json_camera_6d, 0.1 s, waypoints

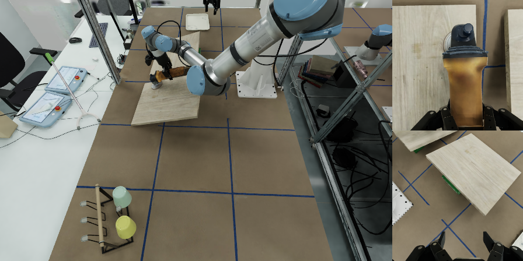R 106 -860 1462, -4 70 71, -67 -55 50, 83. L -162 -361 1316, 32 55 77, 8 -82 56, 55. Camera 1000, -1 -57 -82
{"right": {"position": [0.106, -0.860, 1.462], "rotation": [-0.741, 0.458, -0.491, -0.670, -0.548, 0.500], "gripper": 0.083}, "left": {"position": [-0.162, -0.361, 1.316], "rotation": [-0.945, 0.114, 0.306, 0.082, -0.824, 0.560], "gripper": 0.055}}

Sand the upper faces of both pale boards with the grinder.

{"right": {"position": [0.106, -0.860, 1.462], "rotation": [-0.740, 0.459, -0.492, -0.671, -0.547, 0.500], "gripper": 0.084}, "left": {"position": [-0.189, -0.359, 1.323], "rotation": [-0.950, 0.093, 0.297, 0.095, -0.822, 0.561], "gripper": 0.015}}
